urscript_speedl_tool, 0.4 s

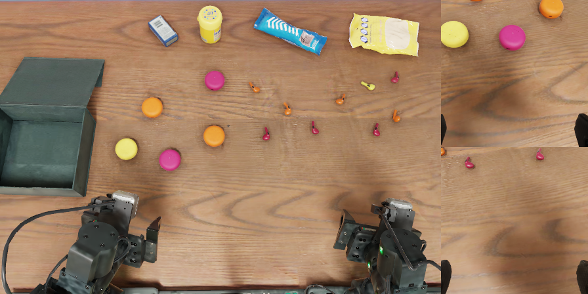R 291 794 129, 9 66 75, 99 4 -16, 91. L -158 776 130, 24 68 70, 96 -8 -25, 91. Camera 906, 1 94 33, 100 -1 0

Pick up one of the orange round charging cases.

speedl(in_tool([0.000, 0.000, 0.000, 0.00, 0.00, 0.00]), a=5) # right
rq_move(0) # right
speedl(in_tool([0.157, 0.099, 0.196, -0.09, -0.04, 0.18]), a=5) # left
rq_move(62) # left
